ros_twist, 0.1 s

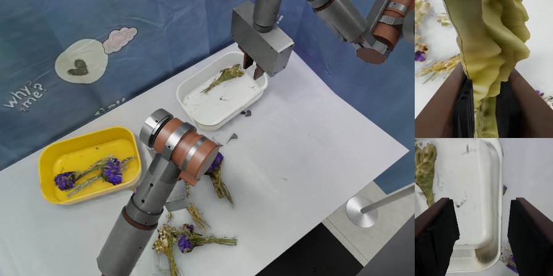R 464 -196 159, -1 1 -100, -100 6 1, 31. L 368 123 118, 0 0 -100, 90 -45 -1, 11. Camera 176 190 809, 31 -26 -92, -64 -77 0

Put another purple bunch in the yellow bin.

right_twist: {linear: {x: 0.000, y: 0.000, z: 0.000}, angular: {x: 0.00, y: 0.00, z: 0.00}}
right_gripper: {position: 0.031}
left_twist: {linear: {x: 0.323, y: 0.129, z: -0.024}, angular: {x: -0.09, y: 0.14, z: 0.03}}
left_gripper: {position: 0.010}
